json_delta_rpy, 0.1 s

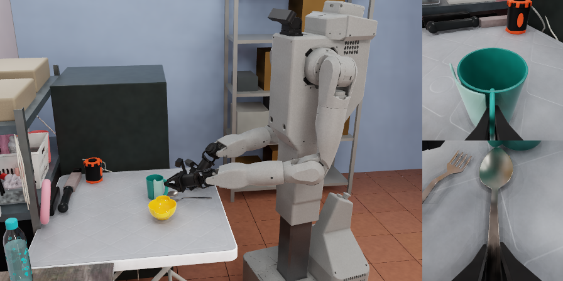R 510 -136 16, 67 22 -71, 30 -95 -2, 13. L 637 -90 78, 80 -54 -25, -56 -83 0, 5. Camera 1050 1641 931, -32 -88 -34, -94 34 0

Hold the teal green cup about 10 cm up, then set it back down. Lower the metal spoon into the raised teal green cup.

{"right": {"position": {"x": 0.1, "y": 0.6, "z": 0.3}, "rotation": {"roll": -0.3, "pitch": -0.2, "yaw": -0.2}, "grip": 0.00}, "left": {"grip": 0.00}}
